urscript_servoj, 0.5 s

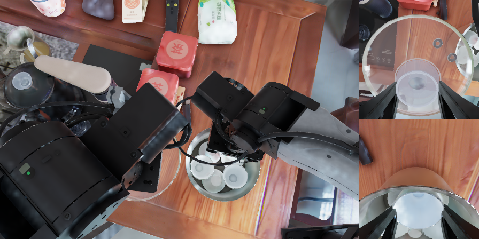R joints 44 104 82 -68 0 60, 239 -79 99, -1 0 -100, -28 -96 1, 54. L joints -47 89 90 -83 -6 -36, 209 109 213, 16 -3 -99, -18 -98 0, 51. Camera 173 38 630, 24 -2 -97, -6 -100 1
servoj([0.7644, 1.8234, 1.4309, -1.1894, -0.0048, 1.0493]) # right
rq_move(114) # right
servoj([-0.8236, 1.5471, 1.5643, -1.4556, -0.0995, -0.6365]) # left
rq_move(122) # left

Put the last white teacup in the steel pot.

servoj([0.7557, 1.8040, 1.5240, -1.2975, -0.0047, 1.0483]) # right
rq_move(75) # right
rq_move(138) # left
